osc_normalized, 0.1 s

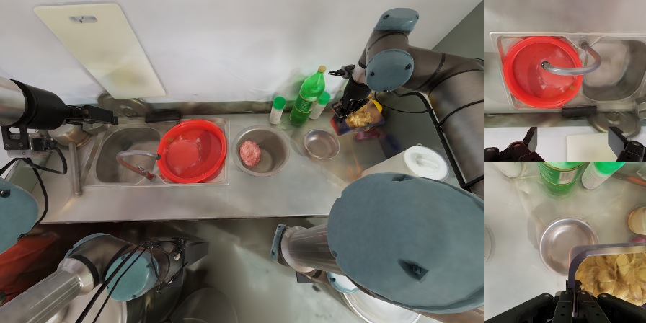R 504 -413 269, -11 -12 -99, 22 -97 10, 4. L 381 360 430, 48 0 -88, 0 100 0, 87. Camera 102 -9 776, 41 -1 -91, -2 -100 0

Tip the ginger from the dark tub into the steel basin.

[-0.009, 0.146, 0.013, 0.024, 0.003, -0.016, 1.00, 0.000, 0.000, 0.000, 0.000, 0.000, 0.000, -0.99]
